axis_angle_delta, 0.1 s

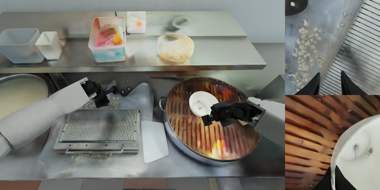R 473 -283 221, 34 12 -93, 88 32 36, 5. L 594 276 144, 21 -13 -97, -89 -43 -14, 30. Base. Camera 161 58 849, 57 0 -82, 1 -100 0

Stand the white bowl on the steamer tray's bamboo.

right position: -0.6 -1.9 -2.2; rotation: -0.63 0.42 -0.65 1.0; gripper: 0.0
left position: 0.5 -1.9 -0.6; rotation: 0.23 0.42 -0.88 5.9
base: 0.0 0.0 0.0
